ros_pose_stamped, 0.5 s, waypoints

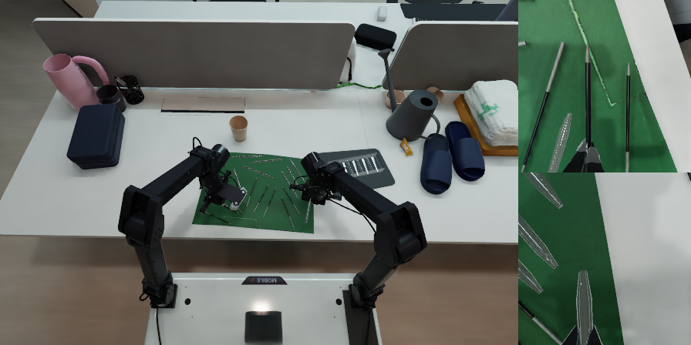R 307 -168 48, 14 5 -99, -24 -97 -8, 8. L 287 141 60, -16 -14 -98, -88 46 8, 2. Camera -102 11 958, 49 0 -87, 0 -100 0
right_pose: {position: {x: 0.3072, y: -0.1677, z: 0.0476}, orientation: {x: -0.990, y: 0.121, z: -0.067, w: 0.033}}
right_gripper: {position: 0.0078}
left_pose: {position: {x: 0.2870, y: 0.1414, z: 0.0602}, orientation: {x: 0.517, y: -0.849, z: 0.019, w: 0.108}}
left_gripper: {position: 0.0021}

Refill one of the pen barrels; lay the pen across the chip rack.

right_pose: {position: {x: 0.3114, y: -0.1445, z: 0.0998}, orientation: {x: -0.897, y: 0.366, z: -0.140, w: 0.203}}
right_gripper: {position: 0.0000}
left_pose: {position: {x: 0.2553, y: 0.0587, z: 0.1093}, orientation: {x: 0.728, y: -0.657, z: -0.050, w: 0.186}}
left_gripper: {position: 0.0000}
